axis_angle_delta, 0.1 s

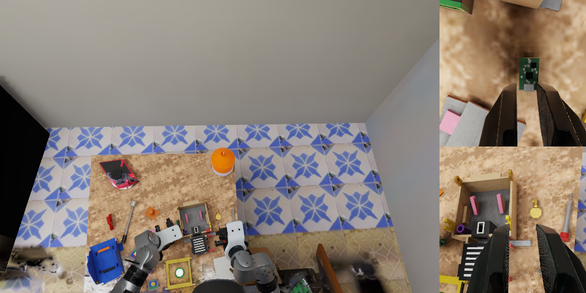R 260 -20 159, 73 29 -62, 20 -96 -21, 18. L 243 176 22, 11 -24 -96, -92 -39 0, 13. Camera 73 13 1146, 44 -3 -90, -3 -100 2

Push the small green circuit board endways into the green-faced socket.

right position: 0.0 3.3 -4.6; rotation: -0.90 0.43 0.05 8.7; gripper: 1.8
left position: 0.2 0.2 0.2; rotation: -0.41 -0.82 0.40 0.2; gripper: 0.0
